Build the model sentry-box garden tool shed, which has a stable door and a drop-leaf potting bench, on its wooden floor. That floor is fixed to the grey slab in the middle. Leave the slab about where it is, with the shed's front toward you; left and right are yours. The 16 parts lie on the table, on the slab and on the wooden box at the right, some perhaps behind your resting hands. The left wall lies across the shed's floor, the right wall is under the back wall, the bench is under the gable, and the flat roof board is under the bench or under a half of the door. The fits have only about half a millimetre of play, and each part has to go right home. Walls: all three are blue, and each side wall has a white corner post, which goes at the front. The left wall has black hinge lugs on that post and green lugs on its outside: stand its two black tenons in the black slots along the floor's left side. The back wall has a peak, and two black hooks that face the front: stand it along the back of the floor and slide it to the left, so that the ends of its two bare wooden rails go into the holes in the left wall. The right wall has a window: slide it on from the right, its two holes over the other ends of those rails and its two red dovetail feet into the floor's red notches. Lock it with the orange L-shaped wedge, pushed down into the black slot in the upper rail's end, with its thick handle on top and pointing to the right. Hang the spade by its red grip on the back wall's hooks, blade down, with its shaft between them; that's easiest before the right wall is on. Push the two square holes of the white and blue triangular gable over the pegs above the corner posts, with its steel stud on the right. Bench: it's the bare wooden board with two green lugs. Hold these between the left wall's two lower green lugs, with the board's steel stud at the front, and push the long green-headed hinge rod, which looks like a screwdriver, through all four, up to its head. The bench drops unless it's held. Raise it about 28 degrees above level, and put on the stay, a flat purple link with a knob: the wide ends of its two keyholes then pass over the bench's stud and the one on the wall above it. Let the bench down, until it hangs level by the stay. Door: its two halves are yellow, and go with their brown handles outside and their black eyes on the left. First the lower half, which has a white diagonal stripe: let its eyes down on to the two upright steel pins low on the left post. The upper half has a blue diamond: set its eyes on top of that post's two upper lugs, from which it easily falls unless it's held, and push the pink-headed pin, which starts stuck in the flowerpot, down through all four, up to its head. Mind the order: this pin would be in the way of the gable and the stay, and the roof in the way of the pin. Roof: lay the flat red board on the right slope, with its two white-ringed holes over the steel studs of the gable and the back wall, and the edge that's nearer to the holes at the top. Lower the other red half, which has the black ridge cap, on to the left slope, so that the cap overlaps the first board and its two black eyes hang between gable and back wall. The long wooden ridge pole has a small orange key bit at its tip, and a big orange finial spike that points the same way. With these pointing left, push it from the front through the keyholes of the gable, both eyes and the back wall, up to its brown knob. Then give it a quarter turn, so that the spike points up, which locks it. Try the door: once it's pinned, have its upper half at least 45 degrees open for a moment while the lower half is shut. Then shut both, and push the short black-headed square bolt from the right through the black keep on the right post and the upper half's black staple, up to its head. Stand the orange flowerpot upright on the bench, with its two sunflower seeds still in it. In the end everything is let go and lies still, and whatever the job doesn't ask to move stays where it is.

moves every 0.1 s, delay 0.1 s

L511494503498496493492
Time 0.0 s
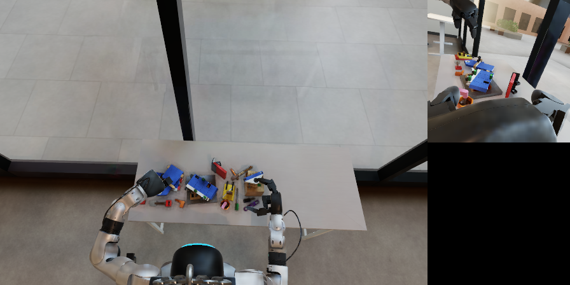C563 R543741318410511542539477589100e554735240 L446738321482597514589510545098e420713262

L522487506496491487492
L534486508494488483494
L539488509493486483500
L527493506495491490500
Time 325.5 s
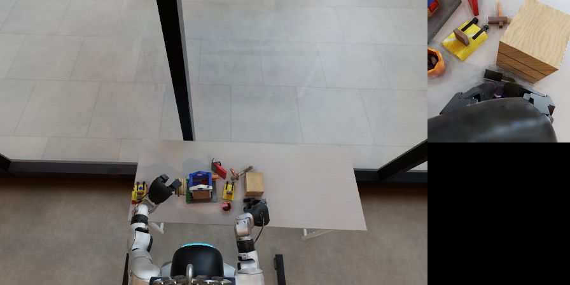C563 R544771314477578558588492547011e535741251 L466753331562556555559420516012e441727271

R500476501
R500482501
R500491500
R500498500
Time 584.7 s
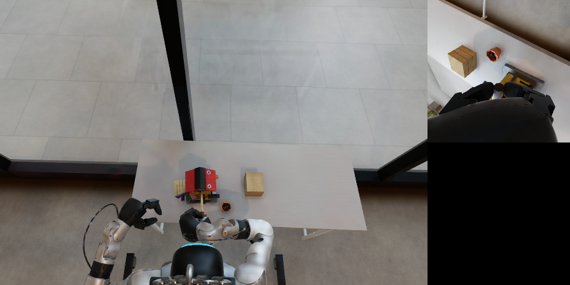C563 R493737291541577549417554485013e542721280 L454725293572569493546459579017e417716231

hold
hold
hold
R500500501502499499490
R499499502503499499491
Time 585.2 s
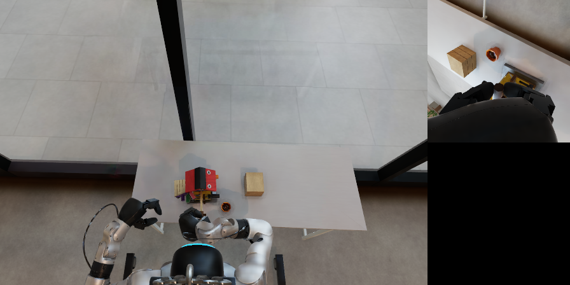C563 R493737291541577549417554485013e542721280 L454725293572569493546459579017e417716231

hold
hold
hold
hold
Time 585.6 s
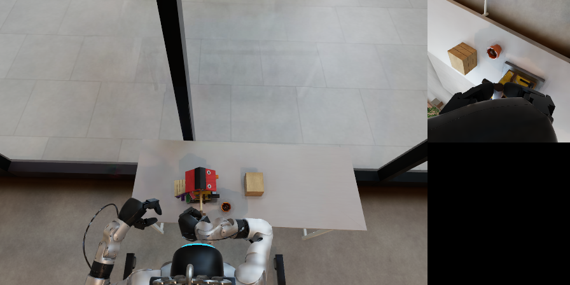C563 R492737292541575551418555486013e542720281 L454725293572569493546459579017e417716231

hold
R500501500
hold
R500500501
R500500502
R500500503
R500500503
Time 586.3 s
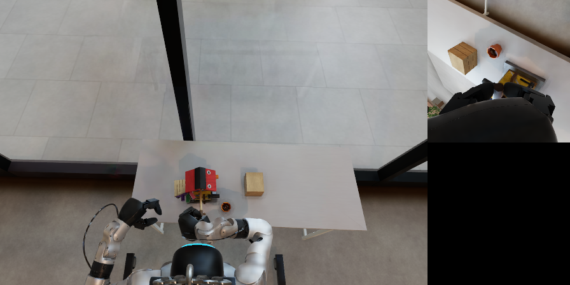C563 R492737292542575552418555486013e542720281 L454725293572569493546459579017e417716231

R500500504
R500499504
R500499504
R500499504
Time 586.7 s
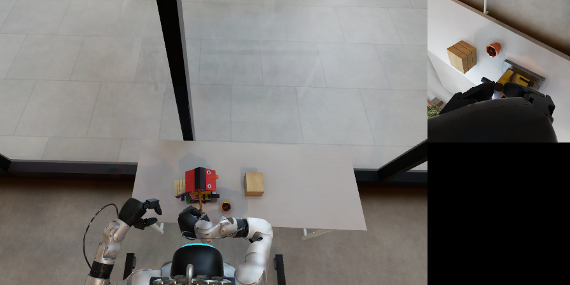C563 R492737293541575552418555485013e542720281 L454725293572569493546459579017e417716231

R501500504
R501499505
R501499505
R500500500
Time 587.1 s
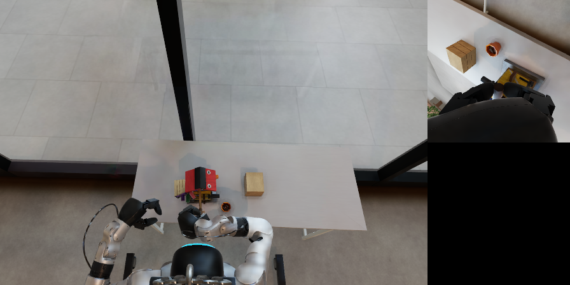C563 R492737294541575552418555484013e542720281 L454725293572569493546459579017e417716231

R500500500500500500491
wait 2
R501500498
R501500497
R501500497
R500499498
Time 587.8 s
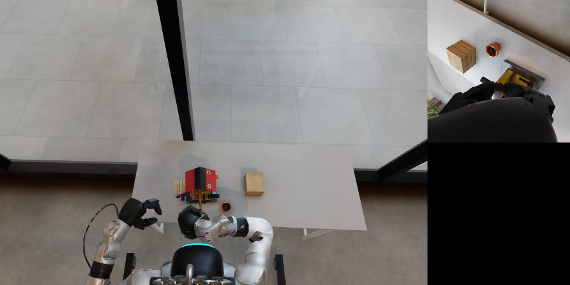C563 R492737293541575552418555484013e542720281 L454725293572569493546459579017e417716231

hold
hold
hold
hold
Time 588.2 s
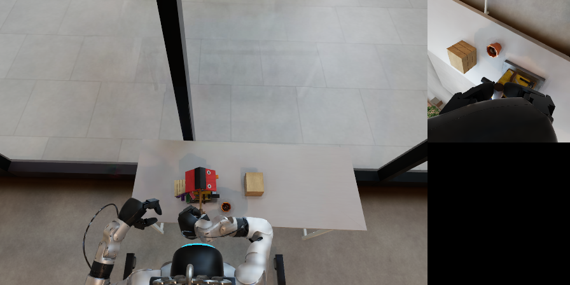C563 R492737293541575552418556485013e542720281 L454725293572569493546459579017e417716231

R501499498499501500491
R502499496
R502499497
R501500497
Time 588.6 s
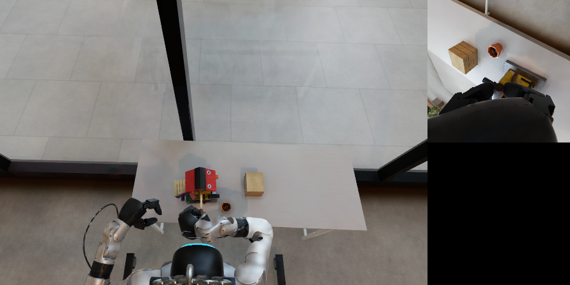C563 R492737293542575551418556486013e542720281 L454725293572569493546459579017e417716231

hold
hold
R500500500
hold
R500500502
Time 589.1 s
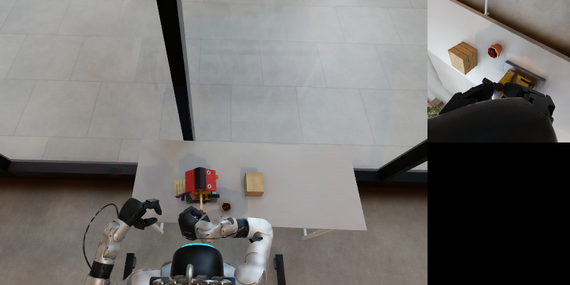C563 R492737292542575551418556485013e542720281 L454725293572569493546459579017e417716231

R500500504
R500500505
R499500504
R499500505
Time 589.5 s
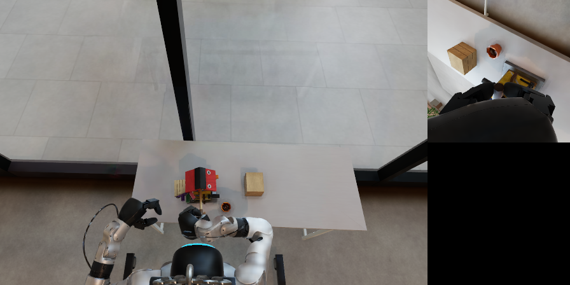C563 R492737293542576550418555485013e542720281 L454725293572569493546459579017e417716231

R500499505
R500499506
R500499505
R500499506
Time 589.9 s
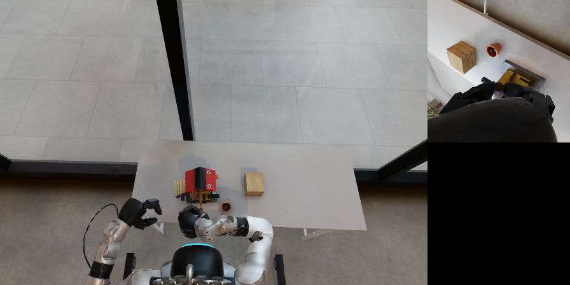C563 R492737294541576550418555485013e542719281 L454725293572569493546459579017e417716231

R500499506
R500499506
R500499505
R500499504
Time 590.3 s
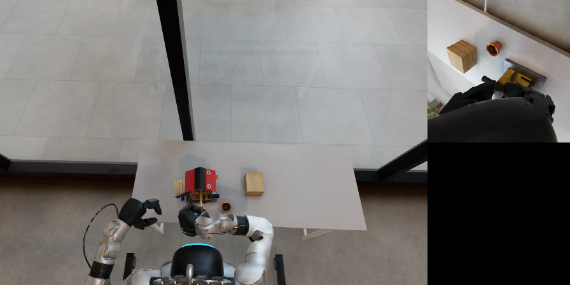C563 R492737295542576550418555485013e542719282 L454725293572569493546459579017e417716231

R500499504
R500499504
R500499503
R500499502
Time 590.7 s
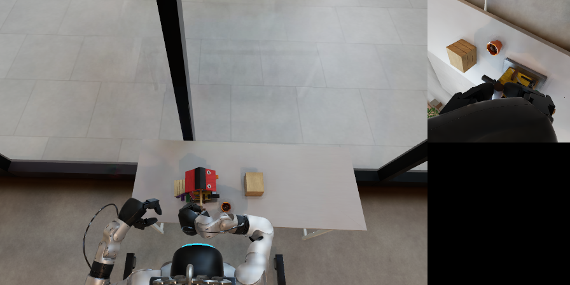C563 R492737296542576550418555485013e542718282 L454725293572569493546459579017e417716231

hold
hold
hold
hold
hold
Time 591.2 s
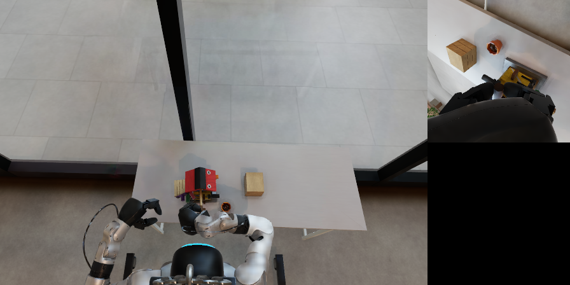C563 R492737296542576551418555485013e542718282 L454725293572569493546459579017e417716231

hold
R500500500499501500491
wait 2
R500500501
R500500502
R499500503
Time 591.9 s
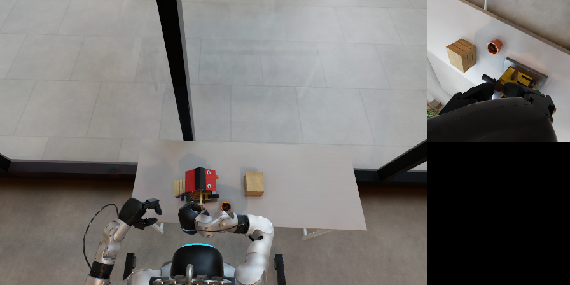C563 R492737297542576550418555485013e542718282 L454725293572569493546459579017e417716231

R499500503
R499500503
R500500505
R499500506
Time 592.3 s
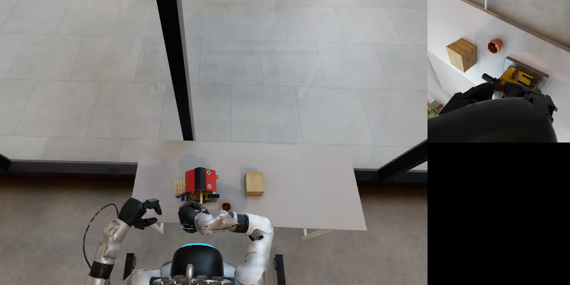C563 R492737298542576550418555485013e542717282 L454725293572569493546459579017e417716231

R499501507
R499501507
R500500507
R500500507
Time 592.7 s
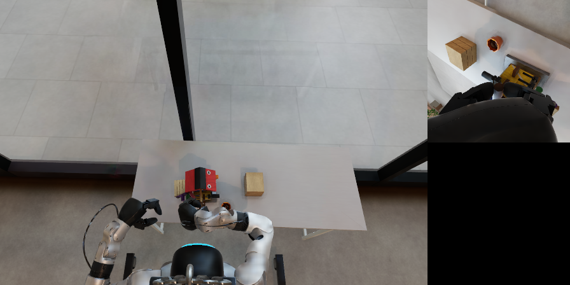C563 R492737300542576549418555485013e542717283 L454725293572569493546459579017e417716231

R500500507
R499500507
R499500507
R500500507
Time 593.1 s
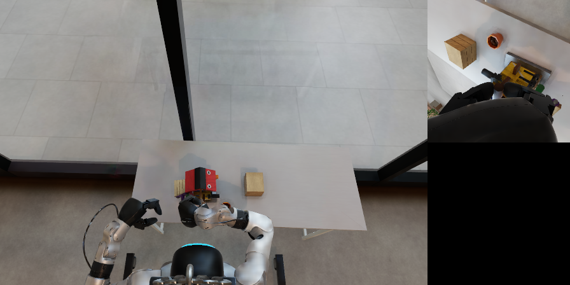C563 R492737302542576549418555485013e542716283 L454725293572569493546459579017e417716231

R499500507
R499500508
R499500508
R499500507
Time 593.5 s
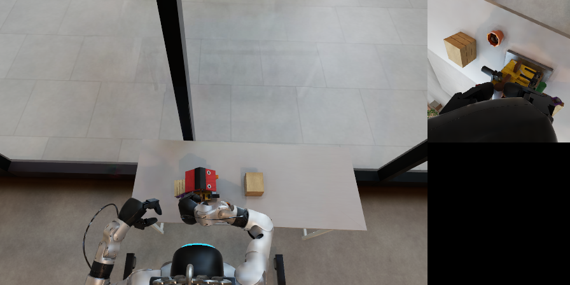C563 R492737305542576549418555485013e542715284 L454725293572569493546459579017e417716231

R499500507
R499500508
R499499508
R499499508
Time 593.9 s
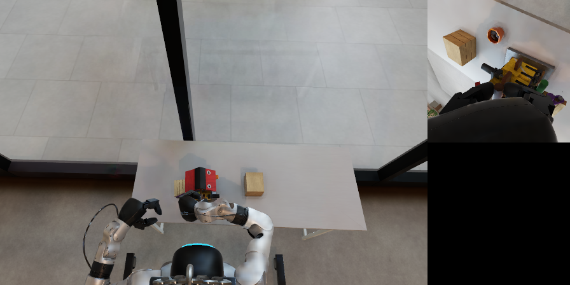C563 R492737307542576549418555485013e541714284 L454725293572569493546459579017e417716231

R499499507
R499499507
R498499508
R498499508
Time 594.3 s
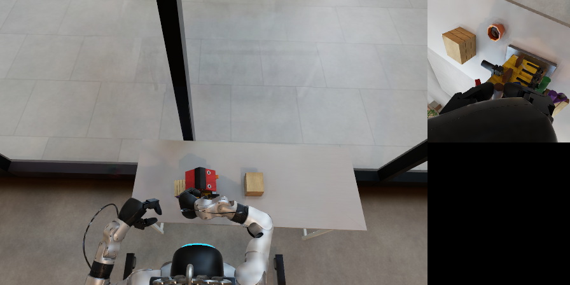C563 R491737309542576549418555485013e541713285 L454725293572569493546459579017e417716231

R499499508
R499500507
R499499506
R498499505
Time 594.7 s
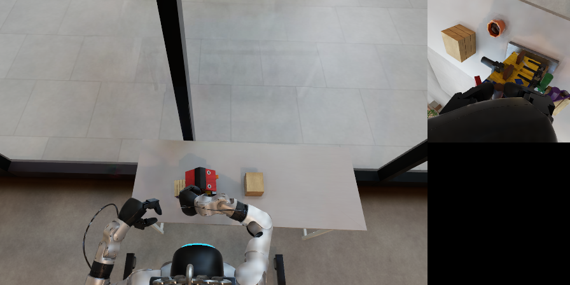C563 R491737312542576549418555485013e541712286 L454725293572569493546459579017e417716231

R499499503
R499499502
R499499501
hold
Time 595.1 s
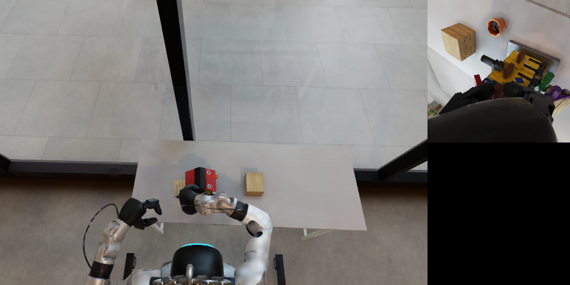C563 R491737313542576549418555485013e540712286 L454725293572569493546459579017e417716231

hold
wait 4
R500500501500500508491
R500500500499500516491
R500500500499501522491
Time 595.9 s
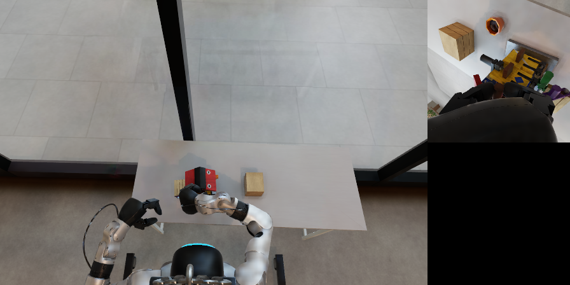C563 R491737313538578549416551484013e542712285 L454725293572569493546459579017e417716231

R500500500498501524491
R500500500498501524491
R501500500498500524491
R501500500499501524491
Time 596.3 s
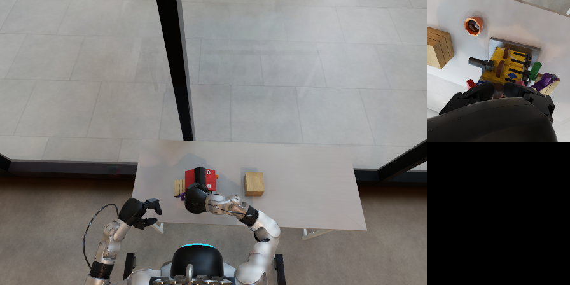C563 R491737313514587547404525484013e548717279 L454725293572569493546459579017e417716231

R501500500499501523491
R501500500499501523491
R501501500499501523491
R501501500498501523491
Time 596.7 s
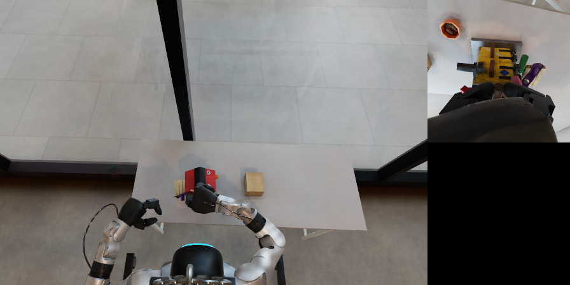C563 R491737313489588546401496484013e552722273 L454725293572569493546459579017e417716231

R502501501498501523491
R502501501498501523491
R502501501498501524491
R501502501498501523491
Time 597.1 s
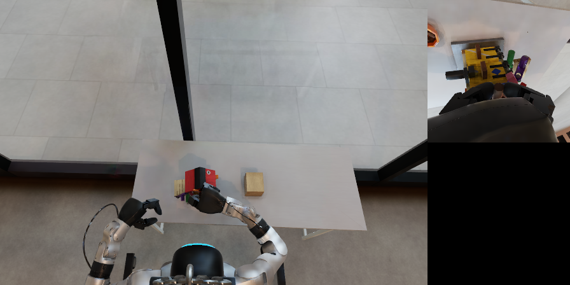C563 R492737313464582544407468484013e554726267 L454725293572569493546459579017e417716231

R501502501497501523491
R501502501497502523491
R501502501497502523491
R501503500497502524491
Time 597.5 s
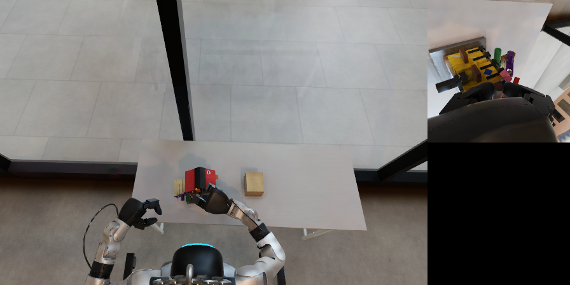C563 R492737313442569543420442485013e553730263 L454725293572569493546459579017e417716231

R501503500497501523491
R501503500497502523491
R501504500497501523491
R501504500497501515491
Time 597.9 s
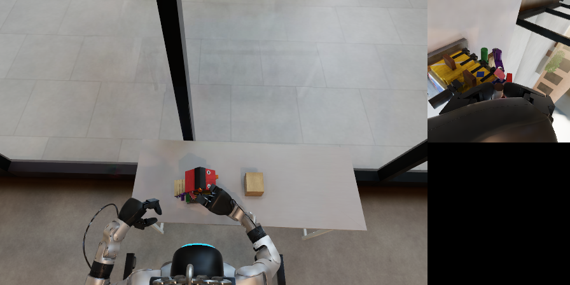C563 R492737313425550543440421486013e550733261 L454725293572569493546459579017e417716231

R501504500497501507491
R500504500
R500504500
R500504500
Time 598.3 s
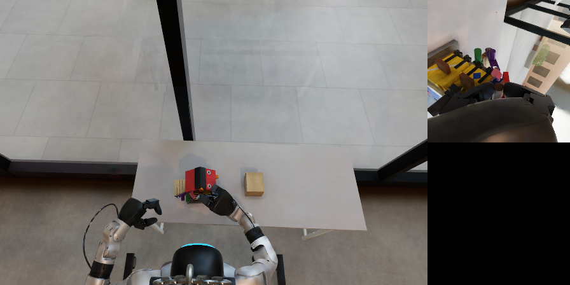C563 R492737313420542543448416486013e548734261 L454725293572569493546459579017e417716231

R500504500
R500504500
R500504500
R500502500499501495491
R499500500499501490491
R499500500500500491491
R500500500500500495491
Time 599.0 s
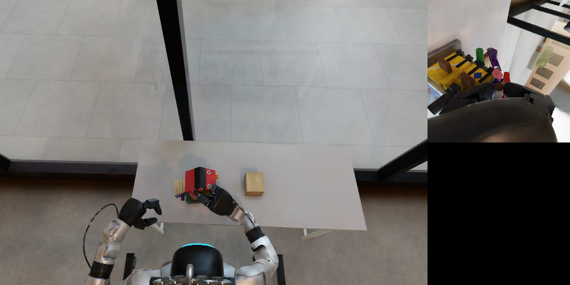C563 R492737313422546543444418486013e549734261 L454725293572569493546459579017e417716231

hold
hold
hold
R500501500499501499519
R500501500499501499519
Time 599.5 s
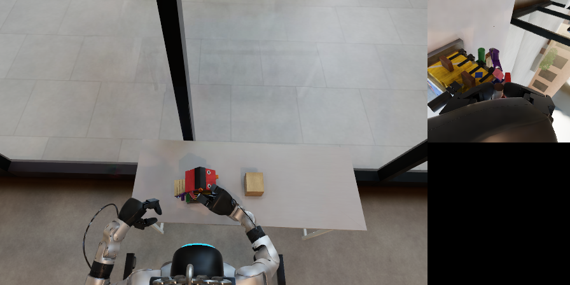C563 R492737313423548542442420486013e549733261 L454725293572569493546459579017e417716231

R500501500499501500516
R498500497499499501510
R499501498499499501508
R499501497499499501506
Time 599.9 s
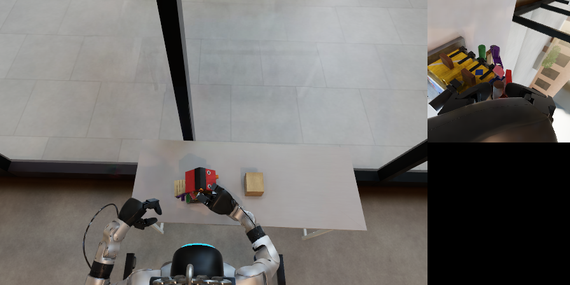C563 R492737314425549544441420487021e549733261 L454725293572569493546459579017e417716231

R499501497499499500505
R499500498500499500505
R499499499500499500505
R500500499500500500505
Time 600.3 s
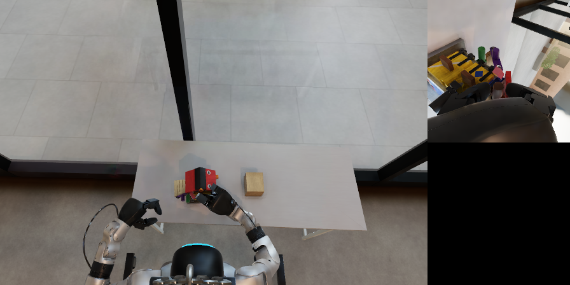C563 R492737313424549543441420487022e549733261 L454725293572569493546459579017e417716231

hold
hold
hold
R502499500
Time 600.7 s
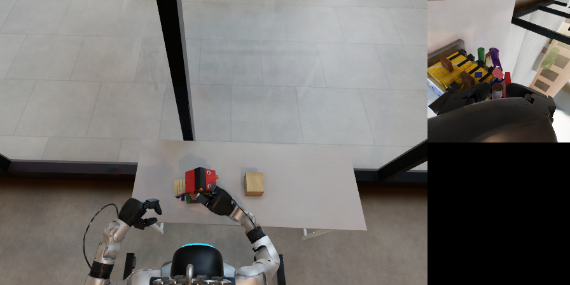C563 R492737313424549543441420487023e550733261 L454725293572569493546459579017e417716231

R505497498
R507495497
R508494496
R506495497
R506495497
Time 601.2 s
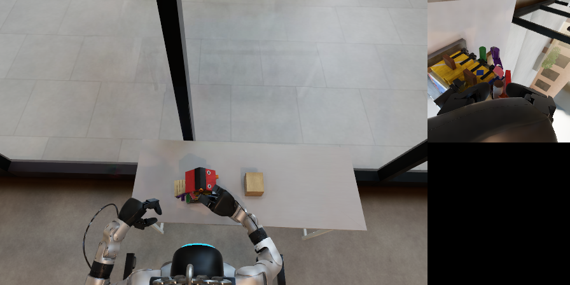C563 R494736312425549543441420487023e551733259 L454725293572569493546459579017e417716231

R506495497
R507495497
R507495497
R504497498
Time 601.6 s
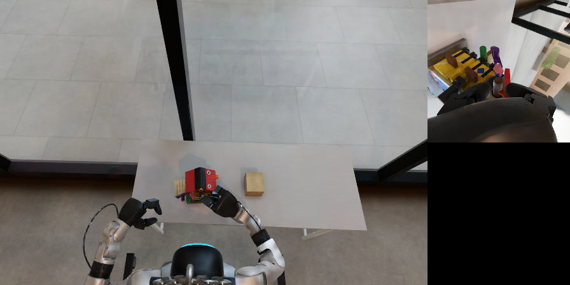C563 R496735311424549543441420487023e553732258 L454725293572569493546459579017e417716231

R502498499
hold
hold
hold
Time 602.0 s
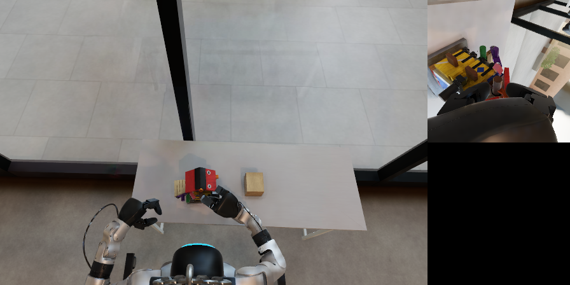C563 R497734310424549543441420487023e554731257 L454725293572569493546459579017e417716231

hold
R505495489499499494535
R509490477498499488535
R512489471497498483529
R512489473498498482518
